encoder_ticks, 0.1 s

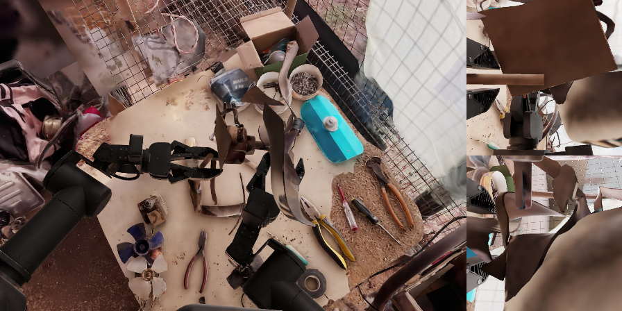R joints -8 -10 55 -90 -9 -7 -73, 470 -60 151, 95 -31 0, -31 -95 -1, 55. L joints -17 45 -36 -82 34 -20 -59, 426 104 153, 15 -98 -16, -98 -13 -12, 27. Camera 141 17 920, 38 7 -92, 16 -99 -1
1959,1937,2671,1024,1947,1969,1218,55,1850,2563,1642,1117,2431,1819,1377,27

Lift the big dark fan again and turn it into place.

1959,1937,2671,1023,1947,1970,1218,53,1850,2563,1642,1117,2431,1819,1377,24
